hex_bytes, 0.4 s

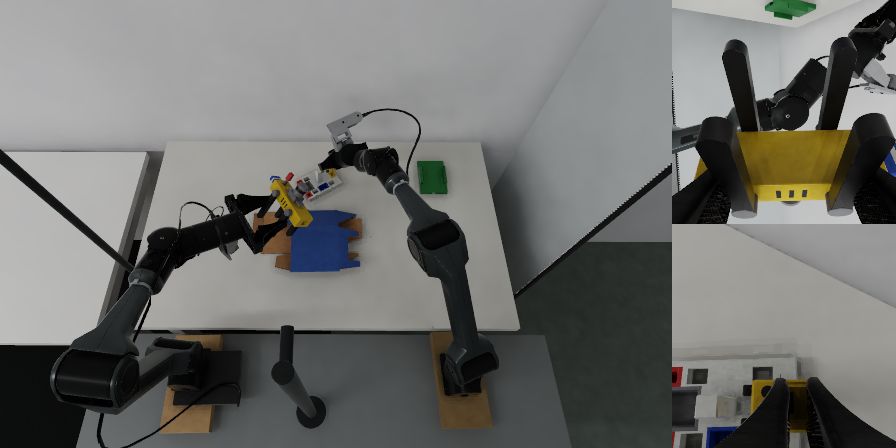R -1 921 718, -34 78 53, 85 2 52, 14. L -133 743 434, 83 24 51, -52 0 85, 68. Camera 1014, 0 88 48, 100 0 0

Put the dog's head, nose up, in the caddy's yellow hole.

7EC80784F7F98317FBFFF800800800800800800921
